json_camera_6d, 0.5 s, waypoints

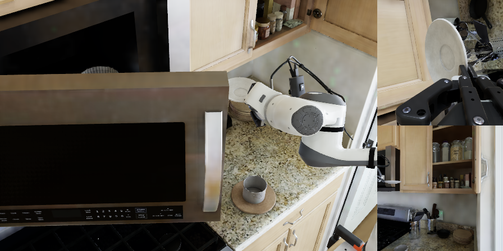R 180 -72 1297, -25 -18 95, 14 97 22, 6. Camera 1353, 0 -76 -65
{"arm": {"position": [0.180, -0.072, 1.297], "rotation": [0.958, -0.188, 0.216, 0.139, 0.965, 0.221], "gripper": 0.006}}

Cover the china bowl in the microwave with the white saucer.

{"arm": {"position": [0.032, -0.065, 1.126], "rotation": [0.660, -0.489, 0.571, 0.379, 0.872, 0.310], "gripper": 0.000}}
